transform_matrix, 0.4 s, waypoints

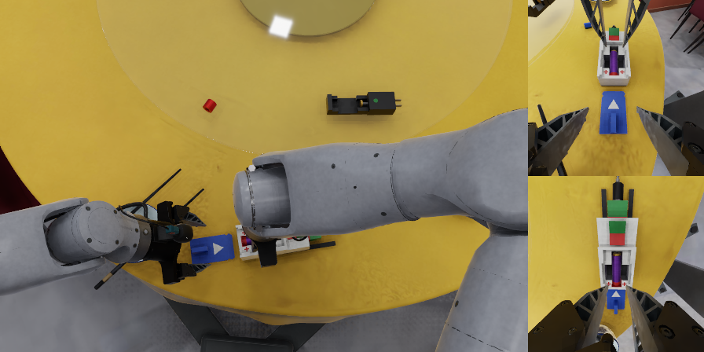R 299 -21 92, -3 10 -99, -97 -23 0, 25. L 277 81 50, 14 -59 -80, -97 -24 0, 73. Camera 130 -48 940, 31 3 -95, 8 -100 0
right matrix: 0.232 -0.972 -0.029 0.299 -0.967 -0.234 0.105 -0.021 -0.109 0.004 -0.994 0.092; gripper: 0.025
left matrix: 0.191 -0.972 0.138 0.277 -0.776 -0.236 -0.585 0.081 0.601 0.005 -0.799 0.050; gripper: 0.073

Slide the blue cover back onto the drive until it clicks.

right matrix: 0.237 -0.971 -0.026 0.301 -0.966 -0.238 0.102 -0.021 -0.105 0.001 -0.994 0.092
left matrix: 0.198 -0.972 0.127 0.275 -0.806 -0.235 -0.543 0.087 0.557 0.005 -0.830 0.051; gripper: 0.074
